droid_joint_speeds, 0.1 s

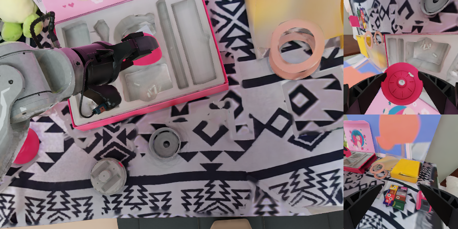R joints 5 50 -31 -121 50 9 34, 262 -403 208, 75 33 -57, 39 -92 -2, 89. L joints 81 -39 -63 -111 52 -38 -44, 401 122 129, 33 -56 -76, -14 77 -63, 81. Camera 147 -18 904, 17 12 -98, -8 -99 -13

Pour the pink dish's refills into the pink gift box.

[0.00, 0.00, 0.00, 0.00, 0.00, 0.00, 0.00, 0.01, 0.57, 0.12, -0.11, -0.08, 1.20, 0.18, 1.23, 0.55]
